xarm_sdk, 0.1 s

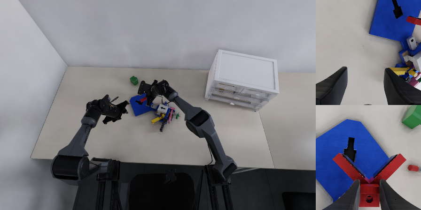R 429 101 111, 30 38 -88, 94 -26 20, 22. L 263 228 176, 26 -26 -93, 57 -73 37, 42. Camera -93 13 992, 46 2 -89, 3 -100 -1
right.set_servo_cartesian([429.0, 100.9, 111.5, 166.9, -25.9, 80.2])
right.set_gripper_position(187)
left.set_servo_cartesian([263.5, 227.6, 176.0, 158.6, -2.2, 38.9])
left.set_gripper_position(365)

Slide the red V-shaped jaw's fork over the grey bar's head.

right.set_servo_cartesian([410.7, 110.4, 77.8, 178.2, -22.9, 71.6])
right.set_gripper_position(85)
left.set_servo_cartesian([252.2, 239.0, 172.0, 161.8, -9.9, 28.0])
left.set_gripper_position(366)
